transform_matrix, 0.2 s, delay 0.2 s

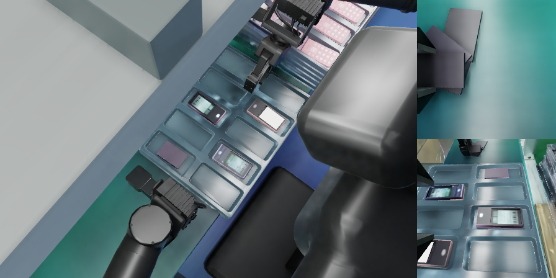R 293 -180 153, 0 60 -80, 0 -80 -60, 57. L 262 213 22, 2 19 -98, -4 -98 -19, 41. Camera 146 206 944, 18 -24 -95, -80 -60 0
right matrix: 1.000 -0.001 0.001 0.293 -0.002 -0.803 0.596 -0.180 0.001 -0.596 -0.803 0.153; gripper: 0.057
left matrix: 0.999 -0.039 0.023 0.262 -0.043 -0.981 0.187 0.213 0.015 -0.188 -0.982 0.022; gripper: 0.041

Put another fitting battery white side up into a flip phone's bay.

right matrix: 1.000 -0.001 0.002 0.293 -0.002 -0.804 0.594 -0.180 0.001 -0.594 -0.804 0.154; gripper: 0.058
left matrix: 0.999 -0.037 0.025 0.263 -0.041 -0.982 0.186 0.213 0.017 -0.187 -0.982 0.054; gripper: 0.035
